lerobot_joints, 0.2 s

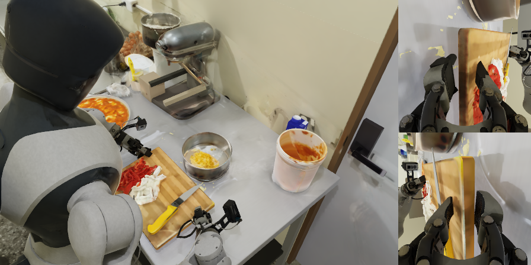R joints -109 -53 94 -117 2 0 50, 324 -159 55, 46 78 -43, 7 -51 -85, 29. L joints 107 -43 -84 -111 -9 -9 -37, 327 178 52, 47 -77 -42, -8 -51 85, 25. Camera -80 -634 1010, 46 56 -68, 78 -62 2
{"right_j1.pos": -108.9, "right_j2.pos": -53.2, "right_j3.pos": 94.0, "right_j4.pos": -116.5, "right_j5.pos": 2.2, "right_j6.pos": -0.3, "right_j7.pos": 50.2, "right_grip.pos": 24, "left_j1.pos": 107.3, "left_j2.pos": -42.6, "left_j3.pos": -83.8, "left_j4.pos": -111.0, "left_j5.pos": -9.1, "left_j6.pos": -9.1, "left_j7.pos": -36.9, "left_grip.pos": 21}

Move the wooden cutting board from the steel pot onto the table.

{"right_j1.pos": -108.3, "right_j2.pos": -54.8, "right_j3.pos": 93.5, "right_j4.pos": -115.1, "right_j5.pos": 0.6, "right_j6.pos": -2.1, "right_j7.pos": 50.2, "right_grip.pos": 0, "left_j1.pos": 105.9, "left_j2.pos": -43.7, "left_j3.pos": -82.4, "left_j4.pos": -109.4, "left_j5.pos": -8.8, "left_j6.pos": -10.2, "left_j7.pos": -37.1, "left_grip.pos": 0}
